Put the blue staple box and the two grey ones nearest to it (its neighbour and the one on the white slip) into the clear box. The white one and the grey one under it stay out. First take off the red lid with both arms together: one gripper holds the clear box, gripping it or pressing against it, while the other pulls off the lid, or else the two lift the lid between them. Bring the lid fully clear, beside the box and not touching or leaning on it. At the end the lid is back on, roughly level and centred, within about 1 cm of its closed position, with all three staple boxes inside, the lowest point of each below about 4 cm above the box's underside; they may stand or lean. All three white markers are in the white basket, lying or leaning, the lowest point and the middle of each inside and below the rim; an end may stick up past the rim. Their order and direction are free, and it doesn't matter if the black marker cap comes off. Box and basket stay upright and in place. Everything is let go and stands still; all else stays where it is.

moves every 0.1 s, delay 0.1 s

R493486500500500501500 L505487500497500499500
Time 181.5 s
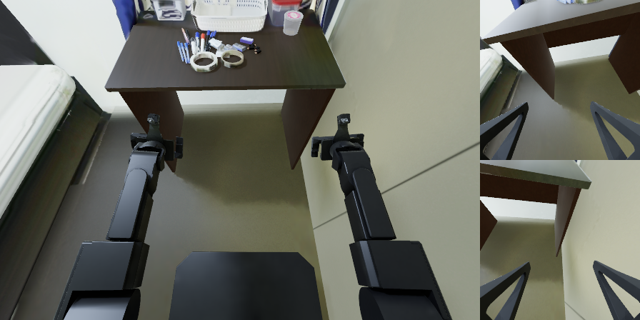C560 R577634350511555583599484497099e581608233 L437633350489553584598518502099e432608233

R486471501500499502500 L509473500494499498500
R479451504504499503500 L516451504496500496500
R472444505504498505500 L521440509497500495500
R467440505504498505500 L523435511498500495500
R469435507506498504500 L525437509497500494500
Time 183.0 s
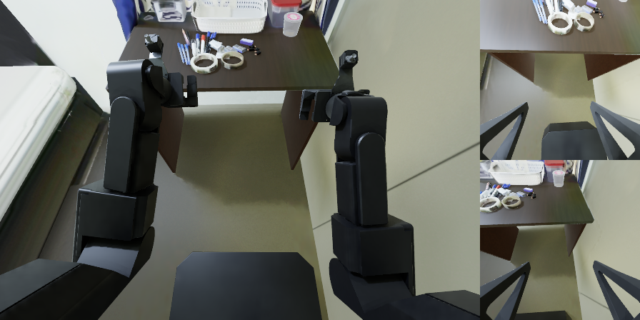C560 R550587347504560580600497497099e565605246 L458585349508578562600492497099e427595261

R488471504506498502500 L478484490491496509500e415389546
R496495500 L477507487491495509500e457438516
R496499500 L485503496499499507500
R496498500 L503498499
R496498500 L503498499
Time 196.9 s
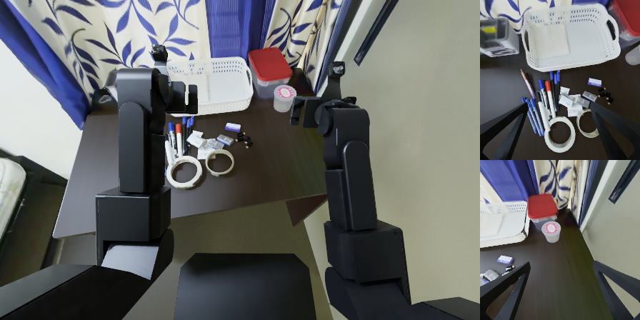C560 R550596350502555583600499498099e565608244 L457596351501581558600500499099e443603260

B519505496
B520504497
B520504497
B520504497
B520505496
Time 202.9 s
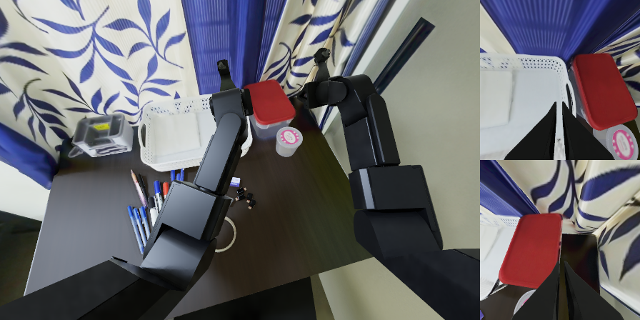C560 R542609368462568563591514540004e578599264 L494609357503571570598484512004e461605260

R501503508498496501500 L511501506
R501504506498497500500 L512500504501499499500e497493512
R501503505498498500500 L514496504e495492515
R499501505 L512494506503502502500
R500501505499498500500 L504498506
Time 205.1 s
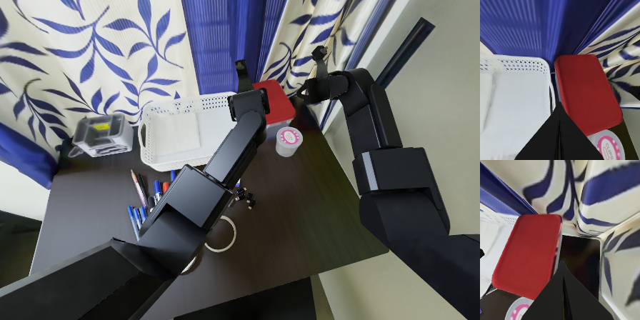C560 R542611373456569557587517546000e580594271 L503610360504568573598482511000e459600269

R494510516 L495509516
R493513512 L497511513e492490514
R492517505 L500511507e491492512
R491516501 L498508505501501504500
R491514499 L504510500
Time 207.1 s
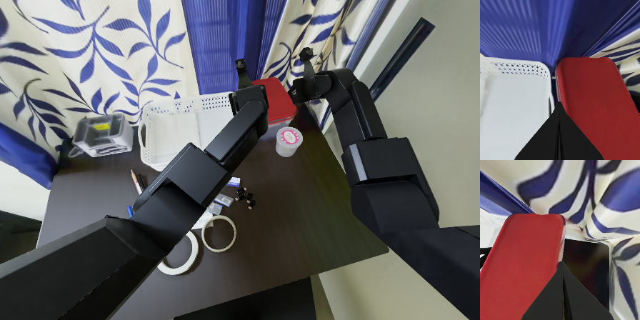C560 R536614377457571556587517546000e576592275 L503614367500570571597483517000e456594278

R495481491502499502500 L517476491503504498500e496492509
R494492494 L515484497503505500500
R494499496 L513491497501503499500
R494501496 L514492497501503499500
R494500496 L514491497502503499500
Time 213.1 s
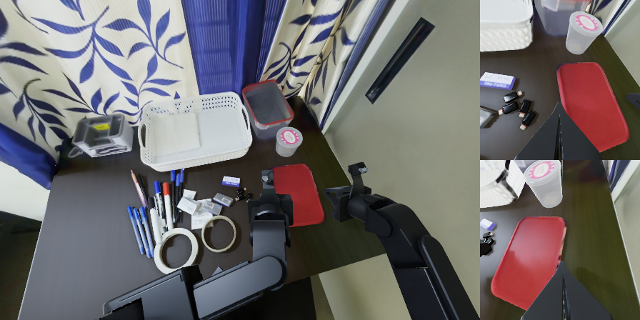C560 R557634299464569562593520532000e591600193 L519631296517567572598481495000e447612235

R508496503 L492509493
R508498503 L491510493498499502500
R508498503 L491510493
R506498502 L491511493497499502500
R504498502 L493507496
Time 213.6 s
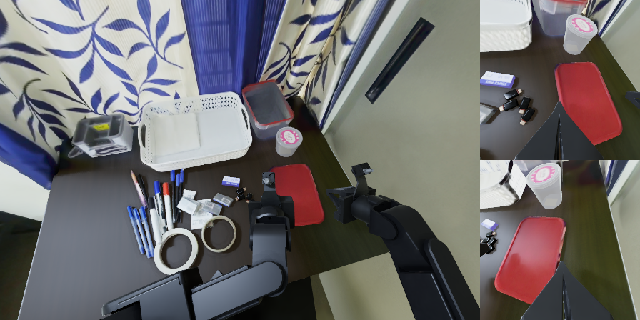C560 R558632298464569563593519532000e592599192 L518631294517567572598481495000e447613235

R502498502 L497503499
R502498501 L498501499
R501498501
hold
hold
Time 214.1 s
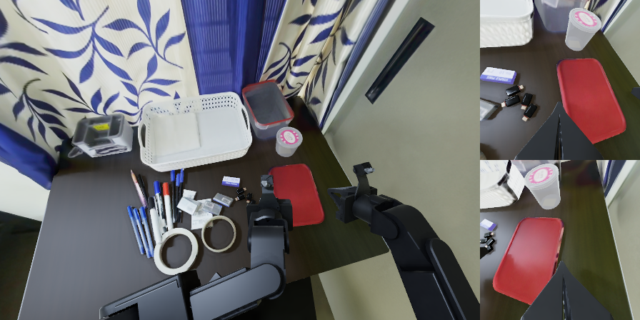C560 R559632299465569563593518532000e592599192 L518632293517568571598481495000e445613234

hold
R493488499499498499514 L496486500
R486477499499496498506 L493473499
R471476500502491498507 L483473500500498500514
R460486498501487497500 L474481502500497500507
R456496494498486496500 L465489502499496501506e477497489
R470496497500492499500 L477491503e486499487
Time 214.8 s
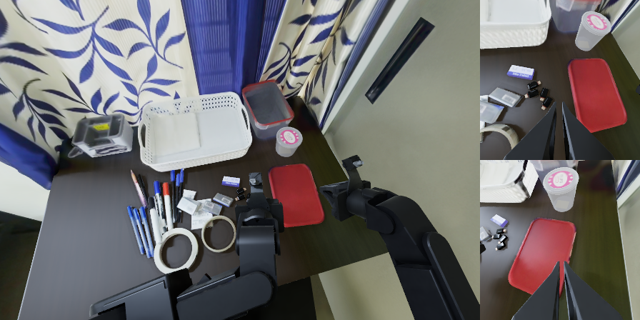C560 R551627298464574557590513541007e592601196 L508627291511572568599485500007e441612234

R469495497500492499505 L478494497498496499500
R464498494499489497505 L474494494497497500500
R453494495500486498500 L462493497498495501500
R469495496500492499500 L476494499499496501500
R468495496499492499507 L479494498499497500506e489497486
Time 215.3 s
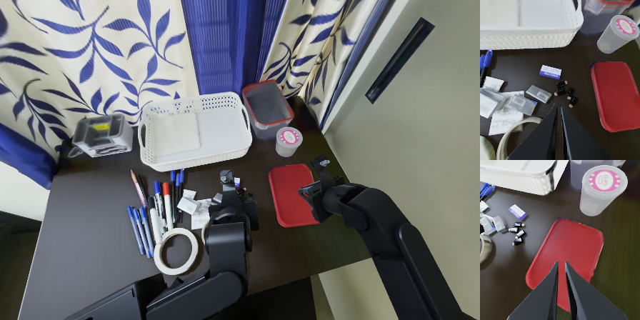C560 R536626297460577549583508555011e589604203 L494626290505575566599487507005e431611229

R464497494498489497507 L474494496497496500506e485496483
R453494495500486498500 L462495494496494501505
R470496497500492499500 L475494500500497501500
R469497495499492499506 L477494499499497500505
R464499493498489497506 L474495495497496500500e485493486
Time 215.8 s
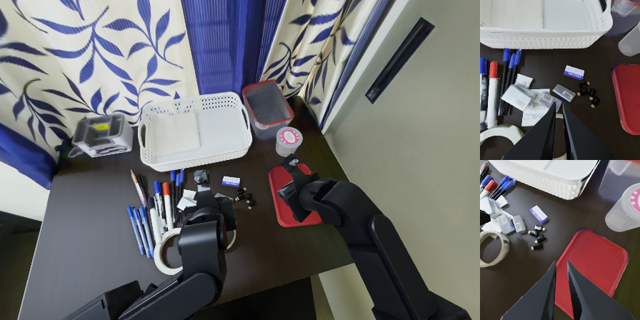C560 R523626295458581542574504567018e584607211 L481626288499578562599490514011e422608224

R453496494498487498500 L463494496497495501500e478490482
R470499496498492498500e491503521 L476495497498497500500
R471500496498492498506e493501522 L477494498499497501505
R467502493498488496506 L473495496497496501505
R459500494498487496500 L463495495497495502500
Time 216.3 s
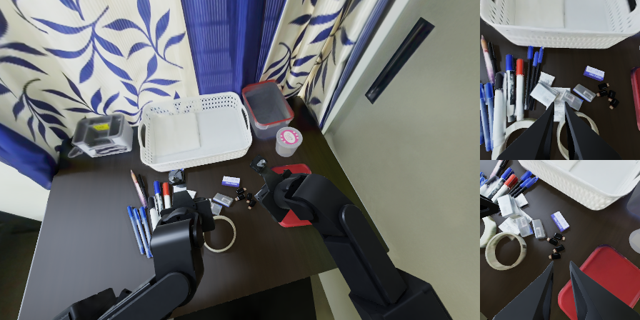C560 R508624293457584532562502578026e579610222 L467625286494582557598493521017e415605219

R470499495498492498500 L477495498e487492488
R469499495498491498506e488500523 L479495497498498500500e489492486
R466502493498489496506e487498530 L474496495496496499500
R459500494499486495500 L464493497498495501500
R471500494498492498500 L476494499499497501500
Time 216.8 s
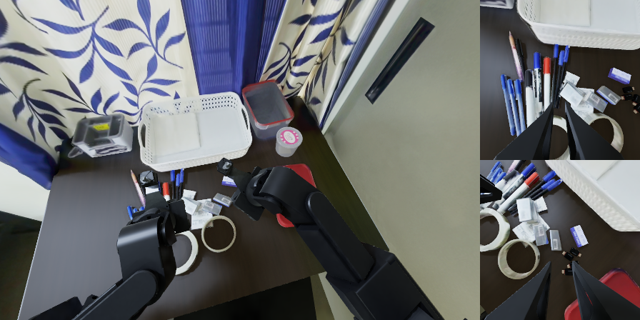C560 R494624292459588524548499588033e572610234 L452625284488585552596496527018e406600214

R470502493498492498506 L479497498499497501507
R470505493497490496506e486495527 L480500498498497500507
R466503494498490497500e486493533 L473500498498497502505
R473501496499492498500 L478499499499497502500e489489493
R482509494498495499500 L489503500e497496493
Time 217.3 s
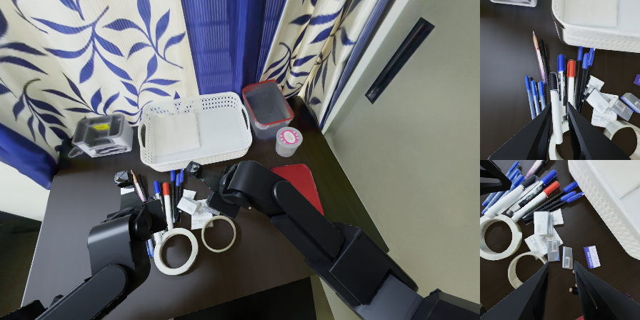C560 R481625291461590517536498593038e566609246 L440626282483586547594500533024e397594213

R487513494498497500500 L497508502
R492514495e504495511 L500509502
R493511495e505494513 L499509501
R497510497499497498500 L500509501
R498511497 L500508501
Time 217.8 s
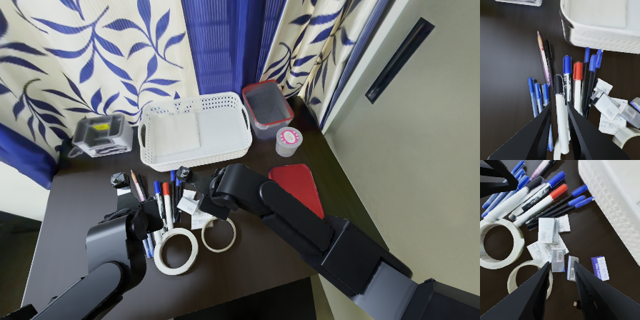C560 R477629291460590515533499594038e565608251 L437629283483586548594500534024e396593211

R496511495 L500508501
R496510496e503496508 L501508501
R496508495e504495510 L502506501
R499505497 L503503500
R499503496 L505502500
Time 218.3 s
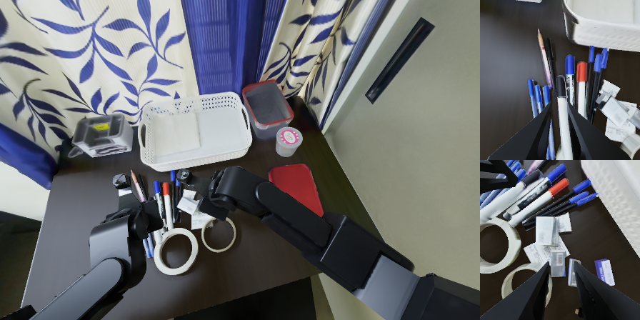C560 R476632291460591514533500594038e566607254 L436631284482586548594501534024e396593210

R498502495 L505502499
R499502496 L505502500
R499502496 L505502499
R499502497 L504501500
R500501498 L502499500
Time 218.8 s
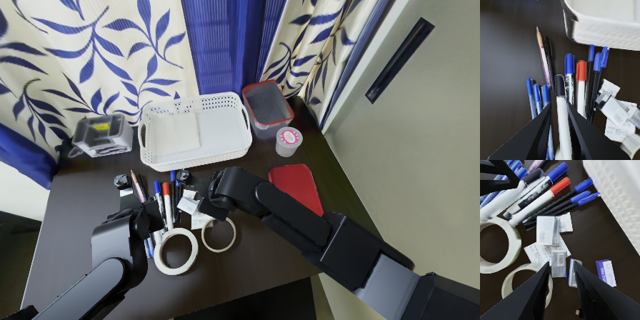C560 R475632290460591513533500595038e566607254 L437632284482586548594501534024e396593210

hold
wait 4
R494501499 L501502500500497499500
R489502498501500499500 L502506500499493499500
R490501499 L503508500499495500500
R491496499 L502507503
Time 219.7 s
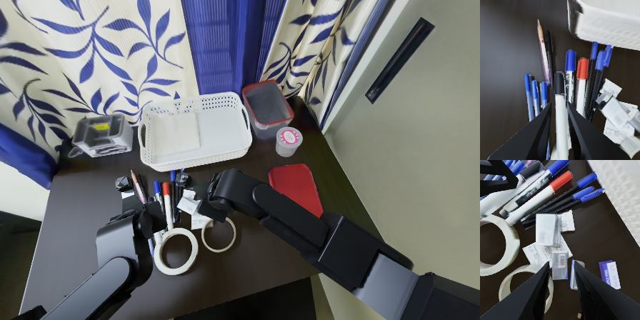C560 R475634290462592513533500595038e566607254 L437633283482587546592499538024e399595209

R495500500e501496508 L499506503
R497505500e503495508 L500506502
R500507501 L500506501
R503509503 L499508500
R501509502 L499507498
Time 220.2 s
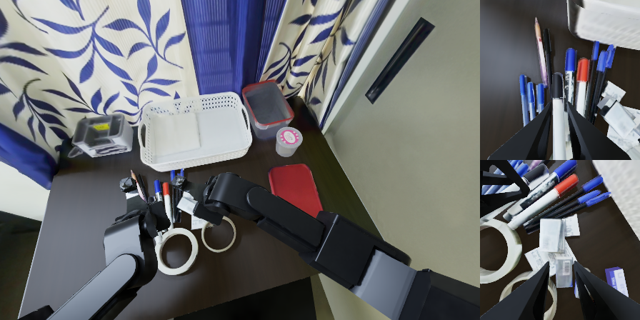C560 R472636289461591513532500595038e565606256 L438636285481586547592499539024e401596209

R500509501 L499507496
R501506501 L499507495
R502502501e502497504 L499507495
R501500501501501500477e502497504 L499507495497500501485
R501498502501500500477 L499507495497500501485
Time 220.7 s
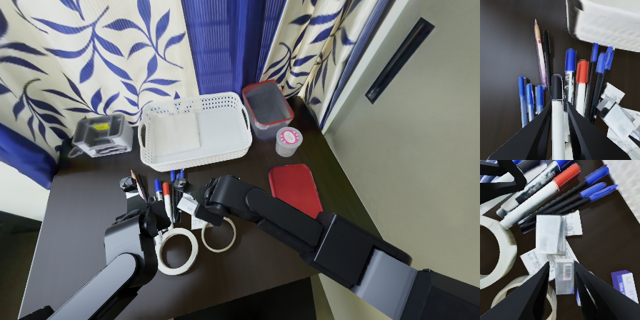C560 R473640289461591513533500595033e565606256 L438637285481586548592498539021e401596209

R500496503501500500488 L498506496498500501492
R500496503501500500489 L498505496498500501493
R499497502501500500489 L498505496498499500493
R499497502500500500489 L499505496
R499486501 L500495495
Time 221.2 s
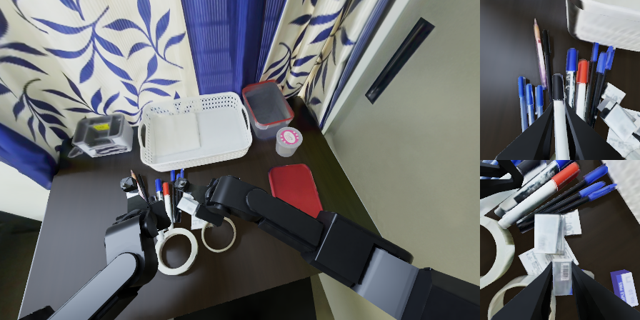C560 R473640289461591514533500594027e566606257 L438637285481586548592499539017e401596209

R499475501 L500484495
R496458501503500508490 L501466499503502502490
R495448502505500514490 L500451505508503503490
R497443502506500517490 L499439510512503503490
R500444502506501518490e516495502 L499436511514502504490e504502497
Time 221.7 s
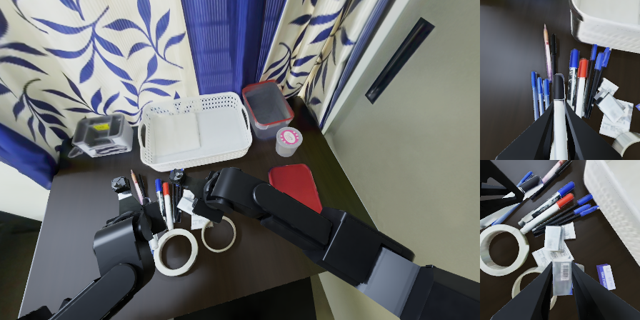C560 R472626289453587516532500595027e567605258 L437627282477585547591502541017e400596210

R501464501504501511490e511495503 L501458508510502502490e506503494
R502484501503500503490 L501481503506499498490
R500496500 L503495499
L502496499
R500498500 L501495500
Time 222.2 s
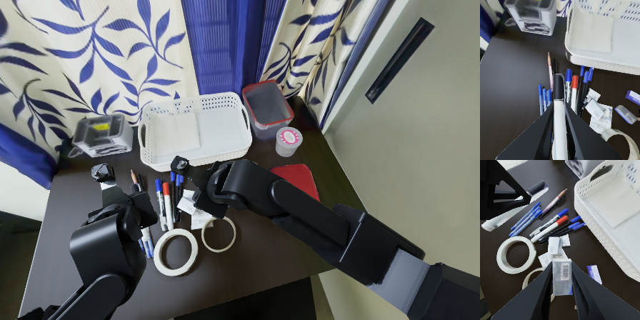C560 R472615290443580520533500595027e570604258 L437614284475579556592501540017e401596209

R500498500 L501495500
L501495500
R500498499 L500496501
R499498499 L500497501
L499497501
L499497501
L499498500
L499498501
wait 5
R509498513500504500490 L501499508
R518497525500508500490 L502499516500501500490
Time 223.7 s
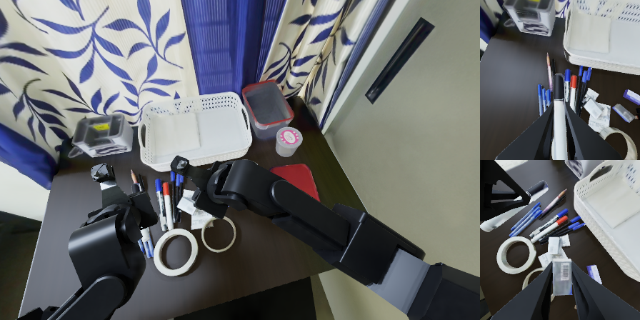C560 R472614290443580520533500594027e571604258 L437614284476579556592500539016e401596210

R518497525500508500490 L501498519
R520497527500508500490 L502500521500501500490e512508508
R520497529500509500490e515490510 L503502522e515510508
R525498535500511499490e517489511 L503499527501498498490
R518499524500507499490 L504500520
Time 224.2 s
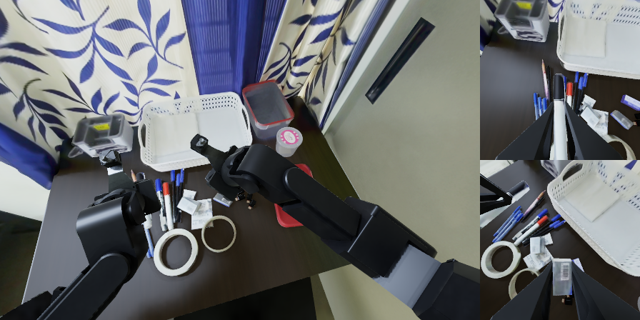C560 R481612302446579529547500588027e575602260 L438613292477579557593501536016e403598214

R516500522499507500490 L503500521501500499490
R520500527499509500490 L505502523e515509512
R527500536500512499490 L505499530501500499490e518510516
R519500525500508499490e512490510 L505500520501499497490
R517500523499507500490e511489511 L504500520
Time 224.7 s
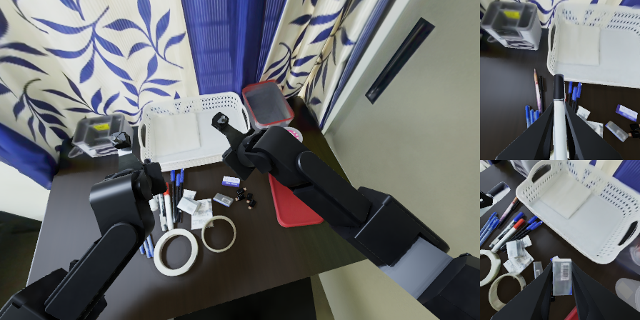C560 R490611314451579537559499580027e579600262 L440613302479579558594501533016e406601221

R521500527499508499490 L504500523500500499490
R525501533499510499490 L506499530500501499490
R518500525500507499490 L505500520
R519499525500508499490 L506502519e513505511
R521499529499510500490 L508502523500501498490e515506514
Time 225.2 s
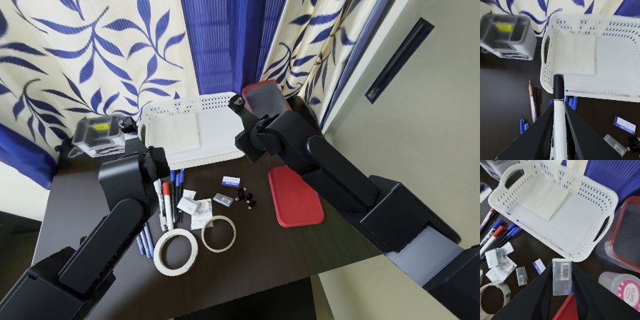C560 R497610325456579542568499573027e583596266 L441613311480579558595502531016e407601229

R527498536499512499490 L508500530
R520499526500508499490 L503498521
R519500524500507500490e508490509 L504500520500500499490
R522500528499510500490e507489510 L507501523500502498490
R528499535499511498490 L507499530
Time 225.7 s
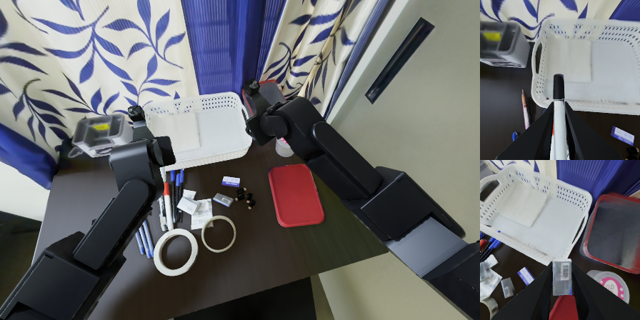C560 R506609337462579549579500562027e584594268 L442614320482579559596501528016e410602235

R518499524499507499490 L506499520
R518501525499508499490 L507500520500501498490
R520501530499510500490 L508501524
R523500537499511500490 L507498531500501499490
R517503538498511499490 L509499532
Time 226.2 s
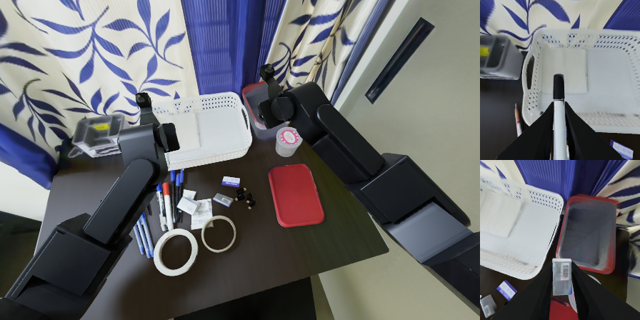C560 R515609350471580553587499550027e585590273 L443614330483579559597501525016e412601243

R510507538496510499490 L508500533500501499490
R504508533496508499490 L509502528500502498490
R504512533496508499490 L508507528
R503516535496508499490 L508513528499501498490
R502515528496506499490 L508512524
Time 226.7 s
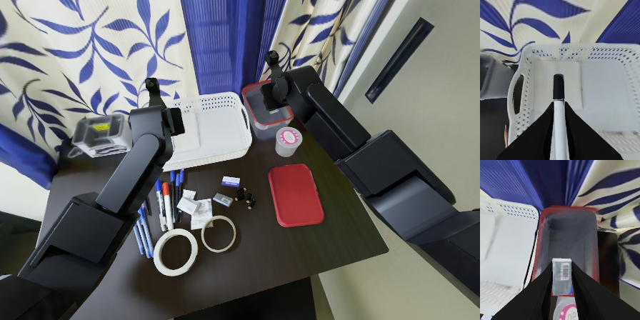C560 R519612366480582553593499537027e579586281 L445615344486578561598501521016e414599252

R503519520496504499490 L504516519
R504524514497503499490 L504521515499500498490e508499508
R503526511496503499490 L504524511497500498490e509500506
R500515506497502500490 L504512509
R500510504 L507510507
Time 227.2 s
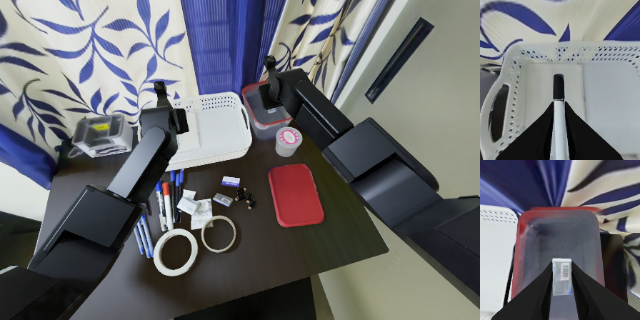C560 R520622374484585551595499531027e573584286 L444624350486579559598501521016e417599256

R499509504 L509509508
R499512502 L508510506
R499511501 L507509506
R498510501 L506507506
R498510500 L506507505
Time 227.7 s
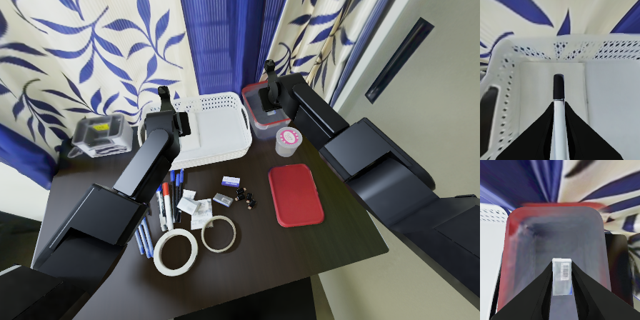C560 R520625375485584552595498531027e572584286 L445628352486579559598502520016e418599256

R498510500498500500490 L507506505
R498510500 L508507505
R499507500 L508505504
R498503500 L507502503
R497501500 L507500503
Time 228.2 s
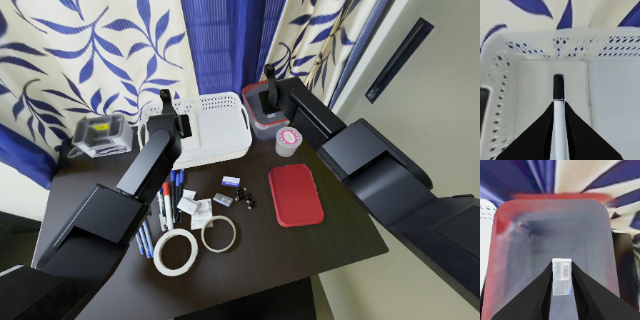C560 R521629376485585551595498530027e571584286 L445632353486580559598502520016e419600256

R497501500 L507500503
R497501500 L507500503
R497501500 L506498503
R498500500 L503497503
L501497502
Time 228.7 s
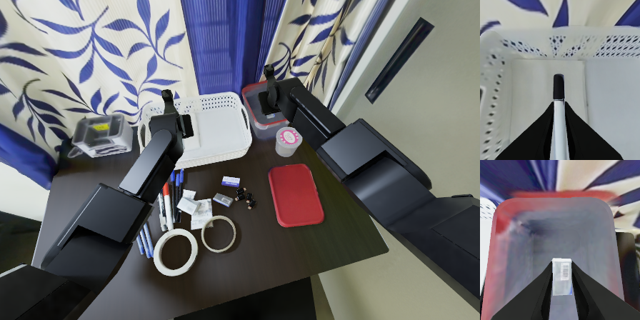C560 R520629375485585550595499530027e571584286 L446632353487580559598500521016e420600257

hold
hold
hold
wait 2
R500505496497500499490 L500504500
R500511492494500498490 L500508500
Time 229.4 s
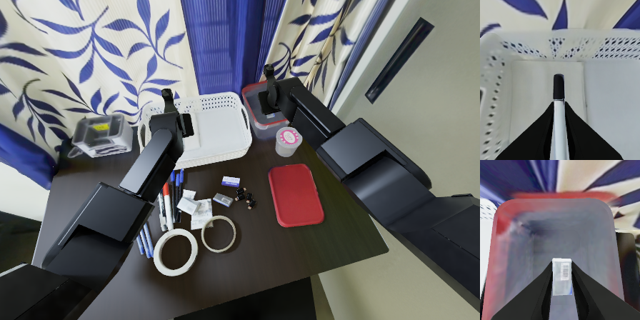C560 R520630375485585550595499531027e571584286 L446632354488580559598500521016e421600257

R500514491493500498490 L500510499
R500512493494500498490 L500510498
R501509494495501498490 L500509497
R501504497497501499490 L499507496
R500504497497500499490 L499507496
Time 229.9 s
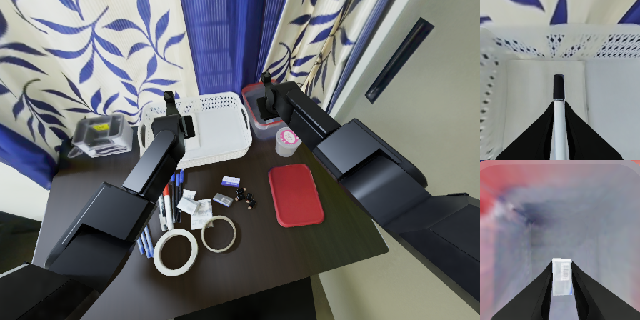C560 R520635372487590542595499531027e569584287 L447635355488579560598499521016e422601257

R501505496497500499490 L500507496
R501506496497500499490 L500508496
R501507495496500499490 L500509496
R501506495497501498490 L500509495
R501502498498501499514 L499507495498500501514
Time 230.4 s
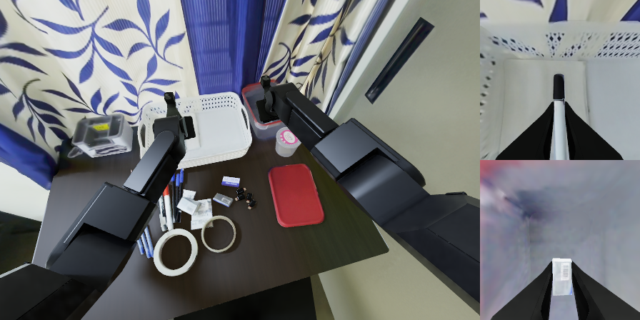C560 R520638370489592537595500530027e568584287 L447636355488579560598499521016e422601257

R500500499499500500508 L500506495498500501512
R502500500500500499505 L500505495499500500510
L501504495
L501504495
L500504495
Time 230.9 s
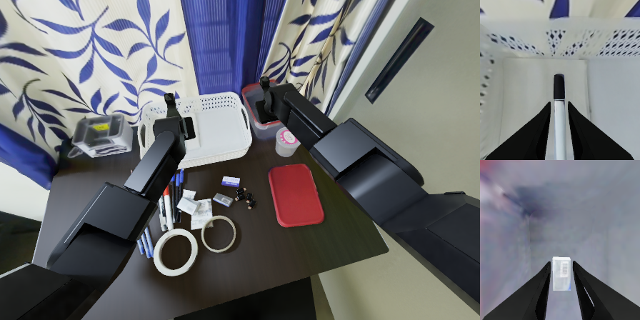C560 R520638370489593536595499530034e568584288 L446637355488579560598500521027e422601257

L501503496
L500501498
hold
hold
R501484500 L500488499
R501469500 L500476499
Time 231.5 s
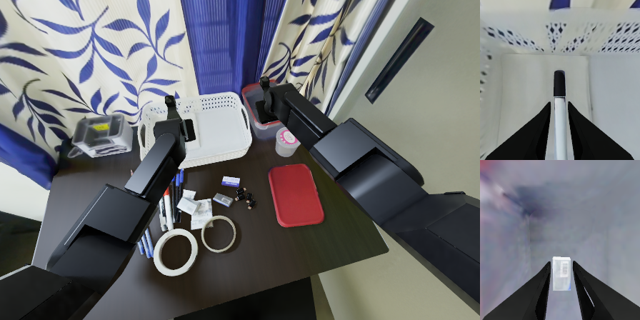C560 R520638370489593536595499530034e568584288 L446638354488580559598500521027e422601256

R497446505506499502500 L500459498500501501500
R499433508509499503500 L499448497499501501500
R496434499514497505500 L496441496500501501500
R493438491518495507500 L494438495502500501500
R488464475512491507500 L494453488503500502500
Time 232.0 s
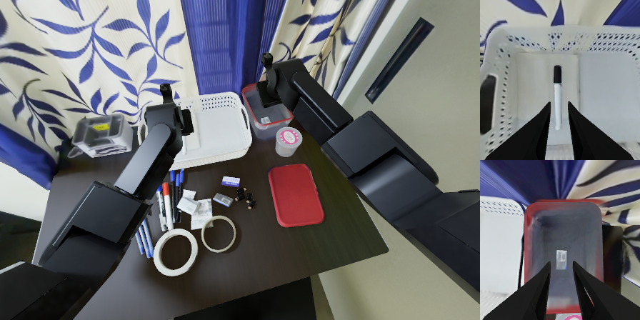C560 R518615369486589544595499532034e573582287 L449623347489586551598499522027e419599258

R487490465506489504500 L493468482504500502500
R486500463503488503500 L492478477503500502500
R491499475502492502500 L493489481
R490498476502492502500 L492496480502500502500
R487499470502490502500 L491497476503498503500e483497482
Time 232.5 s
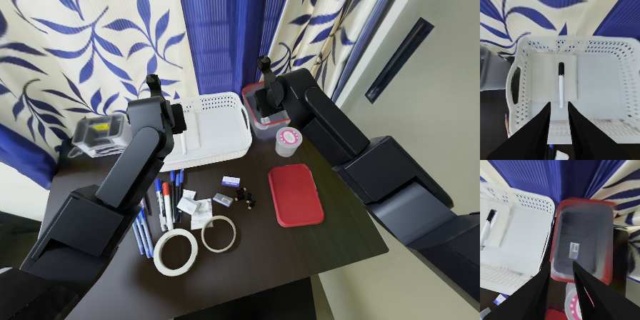C560 R513610356474584549589500546034e580588279 L448612339489584553597499523027e414598254

R486503462502488502500 L489500468503498503500e480498476
R490502473501492502500e512502490 L492498479502501503500
R490499475502492502500e512500492 L493497480503500502496
R489498471503490502500 L491497476504499503500
R486499464503488503500 L490500468503499503500
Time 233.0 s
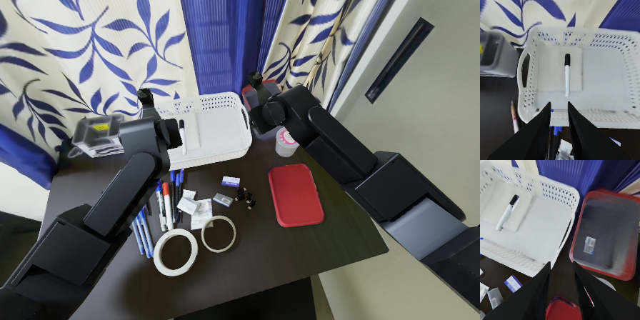C560 R507612343465581547580500560034e584590274 L446612328486581557596499526024e410599246

R489503471501492502500 L492500478
R491502473500492501500 L494498481
R488500469502490501500 L492498477502499502500
R486502462502488502500 L490501468502498503500
R490503471500492502500 L493501478
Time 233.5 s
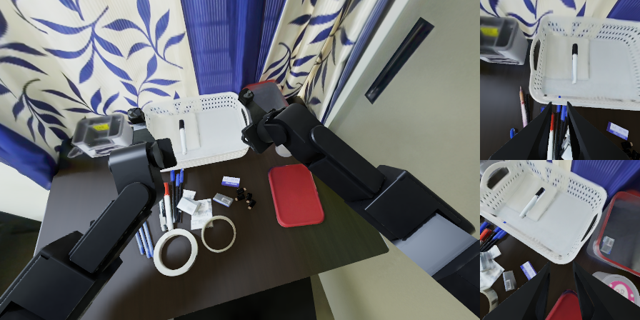C560 R501613329456579542569500572034e587593269 L443614315483579558596499530023e408601234

R492502475500493500500 L495501480499501501500
R490503471500491499500 L492503478499500501500
R488507462500489499500 L492507470498499501500
R493506473500493499500 L493504480
R494506475498494498500 L494503483498500501500
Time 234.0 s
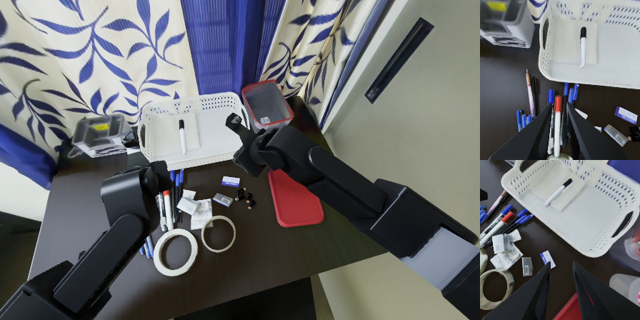C560 R495616315451580535558500582034e588595265 L442618303482581556595499532023e406601223

R492507472498493496500 L492507479496500500500
R488510464498491496500 L492513471494500500500
R490507472498493498500 L493507482496500500500
R491508475498494498500 L494507488497500500500
R489509477498494498500 L492509490498500501500
